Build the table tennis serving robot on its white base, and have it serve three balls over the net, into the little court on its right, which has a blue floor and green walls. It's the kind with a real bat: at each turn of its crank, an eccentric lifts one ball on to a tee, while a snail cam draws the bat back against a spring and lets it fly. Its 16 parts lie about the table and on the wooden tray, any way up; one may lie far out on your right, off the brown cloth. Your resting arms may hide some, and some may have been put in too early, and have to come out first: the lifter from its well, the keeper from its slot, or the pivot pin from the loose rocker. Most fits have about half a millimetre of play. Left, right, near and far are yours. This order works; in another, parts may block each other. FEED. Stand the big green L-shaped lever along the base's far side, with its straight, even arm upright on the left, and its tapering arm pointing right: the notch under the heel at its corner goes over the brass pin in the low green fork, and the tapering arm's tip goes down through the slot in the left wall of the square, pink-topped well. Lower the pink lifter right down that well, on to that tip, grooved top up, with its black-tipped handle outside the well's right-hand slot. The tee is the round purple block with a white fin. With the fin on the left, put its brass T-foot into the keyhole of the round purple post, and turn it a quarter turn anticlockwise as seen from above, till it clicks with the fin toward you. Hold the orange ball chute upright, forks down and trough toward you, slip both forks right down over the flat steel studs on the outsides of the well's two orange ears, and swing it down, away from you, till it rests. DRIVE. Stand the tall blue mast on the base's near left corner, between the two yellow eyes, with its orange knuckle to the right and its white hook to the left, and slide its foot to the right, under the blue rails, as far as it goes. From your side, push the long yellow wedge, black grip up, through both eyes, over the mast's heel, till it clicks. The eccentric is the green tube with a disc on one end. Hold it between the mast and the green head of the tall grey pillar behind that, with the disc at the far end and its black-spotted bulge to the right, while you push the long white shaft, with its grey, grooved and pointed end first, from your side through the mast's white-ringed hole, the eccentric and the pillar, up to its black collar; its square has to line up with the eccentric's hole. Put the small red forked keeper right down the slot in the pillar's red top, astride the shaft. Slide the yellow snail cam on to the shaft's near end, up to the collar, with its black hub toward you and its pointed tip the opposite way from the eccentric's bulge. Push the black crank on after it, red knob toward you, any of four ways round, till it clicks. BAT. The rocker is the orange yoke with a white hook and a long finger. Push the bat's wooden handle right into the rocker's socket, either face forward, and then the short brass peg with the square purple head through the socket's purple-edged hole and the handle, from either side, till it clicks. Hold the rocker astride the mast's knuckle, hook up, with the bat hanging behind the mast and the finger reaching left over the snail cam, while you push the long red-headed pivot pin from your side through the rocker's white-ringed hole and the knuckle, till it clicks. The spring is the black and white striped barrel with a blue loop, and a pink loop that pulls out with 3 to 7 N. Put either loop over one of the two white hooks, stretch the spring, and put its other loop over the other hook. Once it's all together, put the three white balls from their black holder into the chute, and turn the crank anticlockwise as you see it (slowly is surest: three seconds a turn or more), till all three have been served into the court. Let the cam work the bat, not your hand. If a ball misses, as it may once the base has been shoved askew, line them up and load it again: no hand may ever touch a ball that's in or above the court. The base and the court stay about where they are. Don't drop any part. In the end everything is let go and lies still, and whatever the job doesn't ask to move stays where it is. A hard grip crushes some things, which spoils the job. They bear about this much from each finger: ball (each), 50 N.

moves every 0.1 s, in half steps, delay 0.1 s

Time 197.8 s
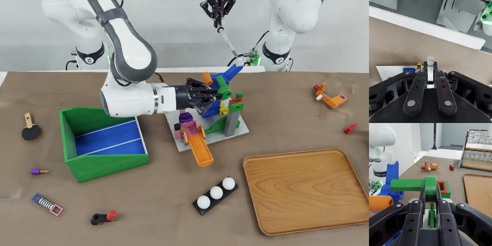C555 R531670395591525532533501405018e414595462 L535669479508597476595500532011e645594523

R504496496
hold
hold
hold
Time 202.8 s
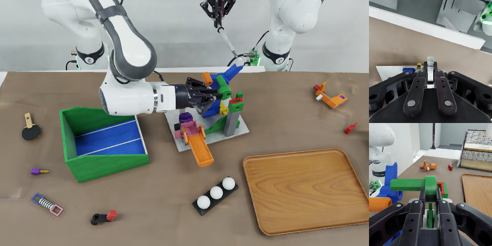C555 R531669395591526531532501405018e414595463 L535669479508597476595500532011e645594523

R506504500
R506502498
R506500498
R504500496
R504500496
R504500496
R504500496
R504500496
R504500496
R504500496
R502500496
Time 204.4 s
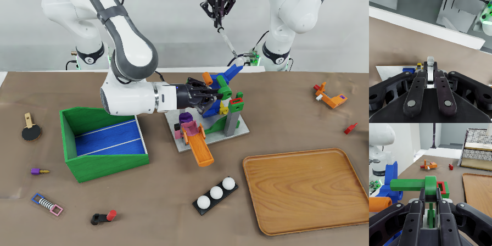C555 R532670395591526531532501405018e414595463 L535669479508597476595500532011e645594523

hold
hold
hold
hold
R500500500
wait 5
R502502500
R504506500
R504508500
R506510500
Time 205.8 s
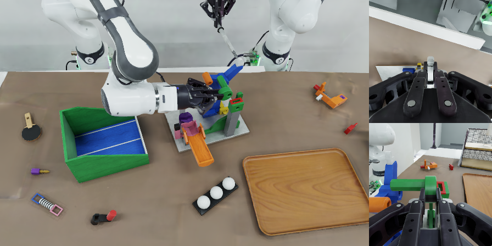C555 R532670395591526532532501405018e415595462 L535669479508597476595500532011e645594523

R506510498
R506510498
R506510496
R508512494
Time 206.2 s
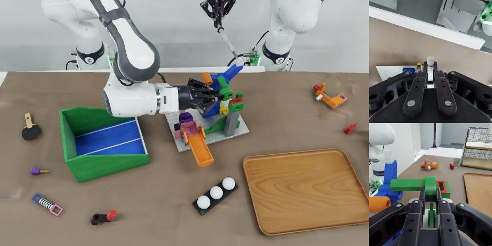C555 R533672395591526532533502405018e415596462 L535669479508597476595500532011e645594523

R508512494
R508512494
R508512496
R506510496
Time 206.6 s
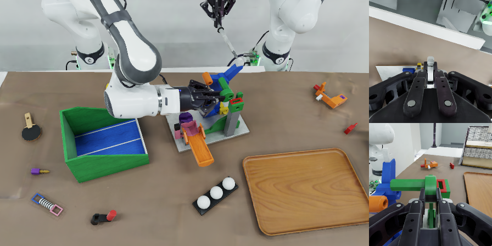C555 R534673395591526532532502405018e415596461 L535669479508597476595500532011e645594523

R506510498
R506510498
R508512498
R510514498
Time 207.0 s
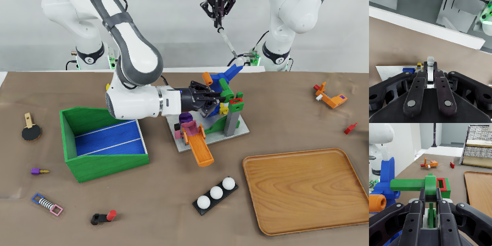C555 R534674395591527532532503405018e416597460 L535669479508597476595500532011e645594523

R510516500
R512518500
R510516500
R510516500
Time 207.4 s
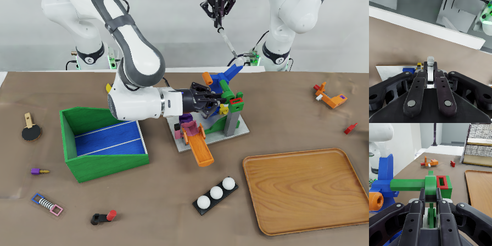C555 R535676396591527532533503406018e416598459 L535669479508597475595500532011e645594523

R512516500
R512514502
R512514502
R512514500
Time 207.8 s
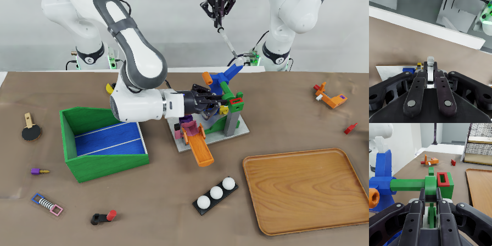C555 R536679396591528532533503406018e417598458 L535669479508597475595500532011e645594523

R512512500
R510508500
R508504500
R506502498
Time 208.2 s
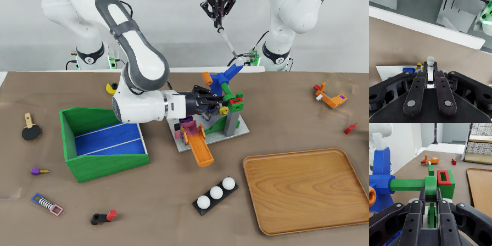C555 R537680397590528533533503406018e418599457 L535669479508597475595500532011e645594523

R504502498
R504502498
R504502498
R504502498
hold
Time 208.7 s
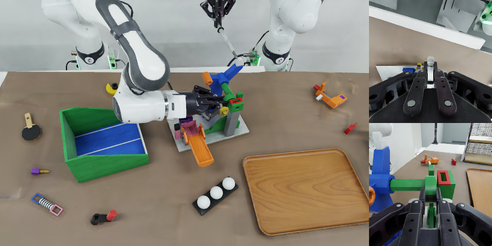C555 R537681397591527532533501406018e418599457 L535669479508597475595500532011e645594523

hold
hold
R500496502
R500494502
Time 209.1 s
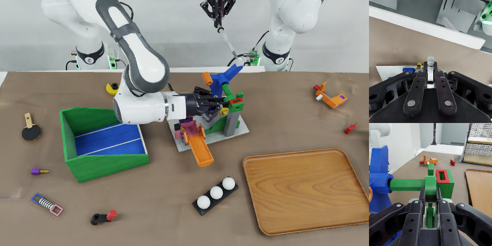C555 R538681396591526532532501405018e418600457 L535669479508597475595500532011e645594523

R500494502
R500494502
R500494502
R498494502
R498494502
R498494502
R498494502
R498494502
R498494502
R498494502
R498496502
hold
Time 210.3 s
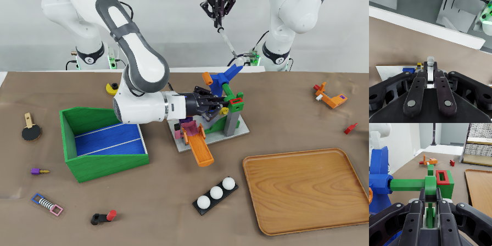C555 R538681396591526531532501405018e418599457 L535669479508597475595500532011e645594523

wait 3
R498504502
L486508500
L472516501
L448530502
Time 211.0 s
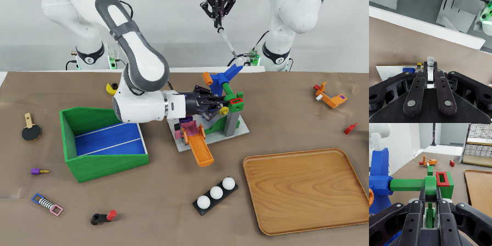C555 R538680396591526531532501405018e418599457 L535669479508597475595500532011e644593523

L428540504
L414550503498498500490
L406556501
L427552482
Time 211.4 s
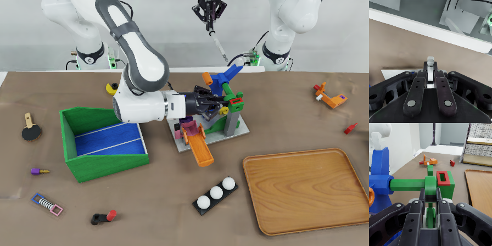C555 R538681397591526531532501405018e418599457 L524675479508596474595501532011e635589521

L449544464
L476530453
L496518452
L501506466
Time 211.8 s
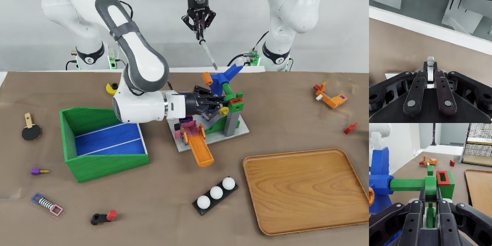C555 R538681397591526531532501405018e418599457 L519682474510596474594499533011e625586518

L503500480
L500498492
L500500496
L500500496
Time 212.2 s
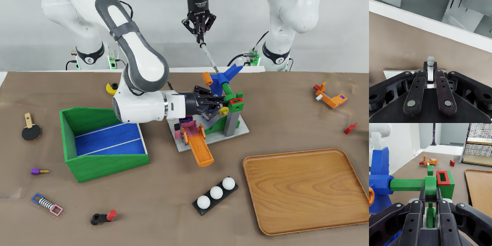C555 R538681397591526531532501405018e418599457 L519682472510596474594499534011e624586518

L500500496
hold
hold
L504500500
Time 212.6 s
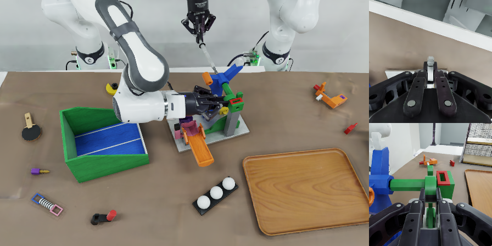C555 R538681397591526531532501405018e418599457 L519682472509596474594500533011e624586518

L504500502
L504500504
L504498504
L504498504
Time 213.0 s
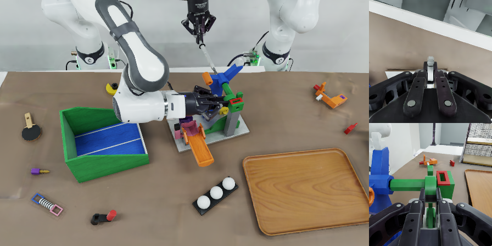C555 R538681397591526531532501405018e418599457 L519682471509596475595500533011e625586518

L504496502
L502498500
L502498500
hold
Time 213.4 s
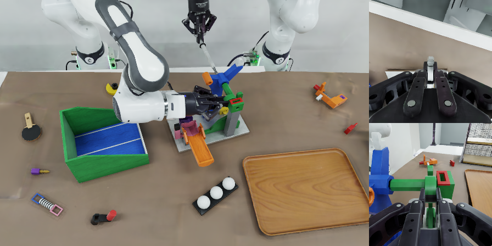C555 R538681397591526531532501405018e418599457 L519682472508596474595501532011e626586518

hold
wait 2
L500500494496498500490
L502500488494496498490
L502502488494496498490
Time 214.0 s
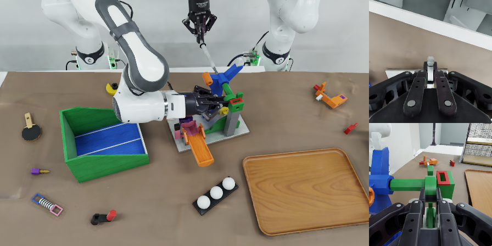C555 R538681397591526531532501405018e418599457 L519682471508596473595501532011e626586518

L502502488496496498490
L502502486
L502502488
L500502490
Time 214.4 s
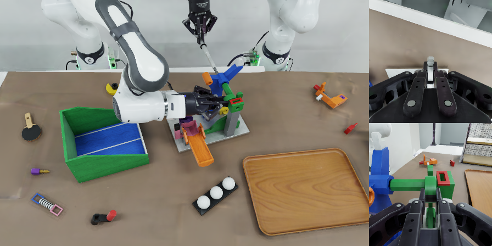C555 R538681397591526531532501405018e418599457 L520682470509596472595501532011e626586518

L500502492
L500502494
L500502494
L500502494
L500502494
L498502496
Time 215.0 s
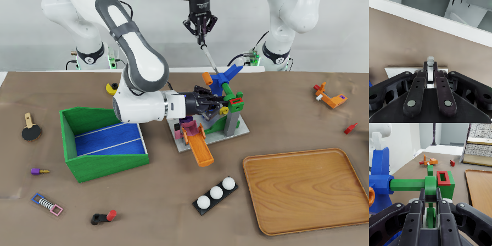C555 R538680397591526531532501405018e418599457 L520682469509596472595501533011e626586518

hold
L496502502
L496502502
L496502502
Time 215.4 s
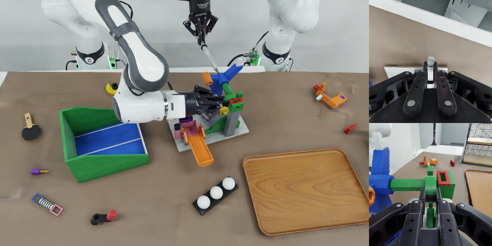C555 R538680397591526531532501405018e418599457 L520682469509595472594501534011e626586518

hold
hold
hold
hold
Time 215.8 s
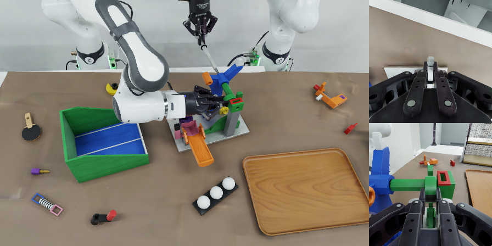C555 R538681397591526531532501405018e418599457 L520682469510595472594500534011e625586518

L498498498
L498496498
hold
hold
hold
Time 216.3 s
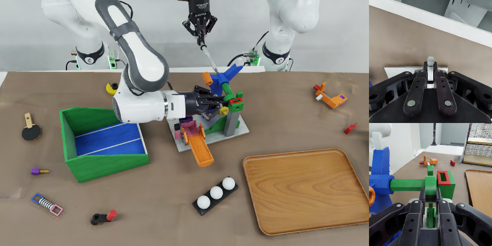C555 R538681397591526531532501405018e418599457 L520682469510595472594501534011e625586518

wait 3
L502498496498498500490
L502498494
L502498492
L504500492
L504500492
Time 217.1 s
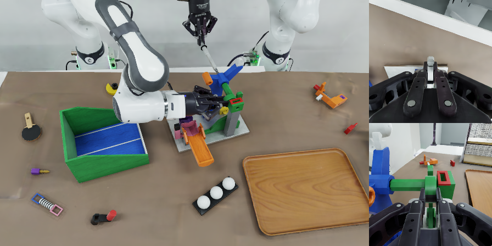C555 R538680397591526531532501405018e418599457 L520682468510595471594501534011e625586518

L504500490
L504500490
L504500486
L507500484
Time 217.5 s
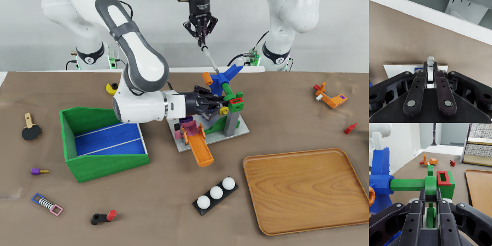C555 R538680397591526531532501405018e418599457 L521682467510595470594501535011e625586518

L507500484
L507502484
L507502482
L505502482
